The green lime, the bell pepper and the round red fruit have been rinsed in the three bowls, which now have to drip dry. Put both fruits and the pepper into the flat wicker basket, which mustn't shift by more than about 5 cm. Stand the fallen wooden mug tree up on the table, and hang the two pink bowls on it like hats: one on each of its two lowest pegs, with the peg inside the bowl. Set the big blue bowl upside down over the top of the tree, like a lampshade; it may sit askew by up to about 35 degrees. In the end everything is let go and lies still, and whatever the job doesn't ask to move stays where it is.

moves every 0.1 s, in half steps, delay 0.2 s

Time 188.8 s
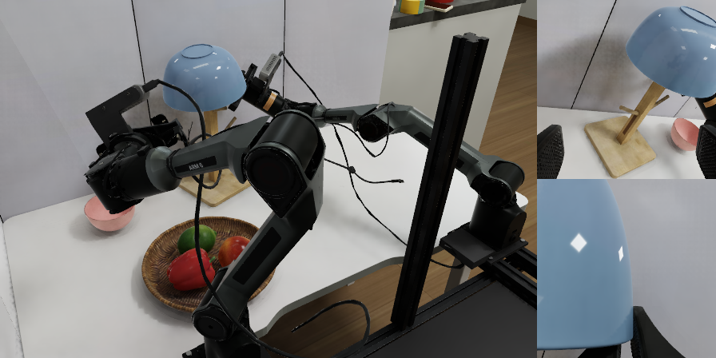C534 R472605537415448512530471591005 L448598440493520598589458516078

hold
hold
hold
hold
hold
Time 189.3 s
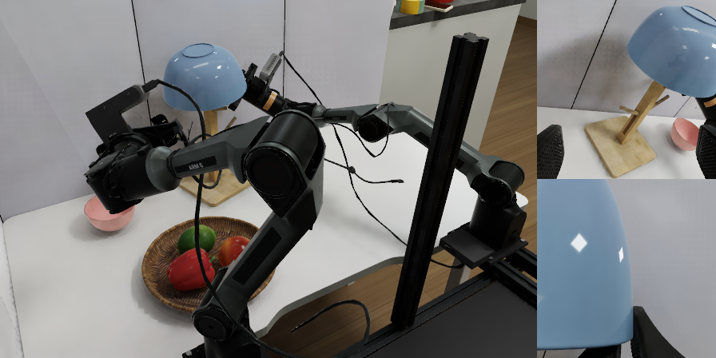C534 R473605537416447511530471591005 L448598440493520598589458516078

hold
hold
hold
hold
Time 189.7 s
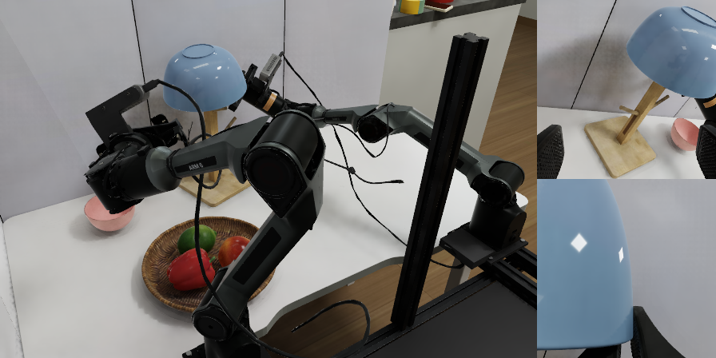C534 R473605537416448511530471591005 L448598440493520598589458516078

R499506503
R497510503
R495518504
R494526507
R494524507496500495496
R495520504495500493496
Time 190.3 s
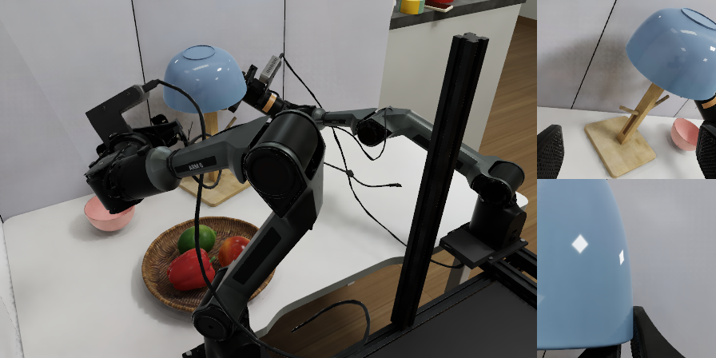C534 R473606537417446511531471591005 L448598440493520598589458516078

R495514504498500495496
R495510504
R497508503498500496530
R497508503498500495530
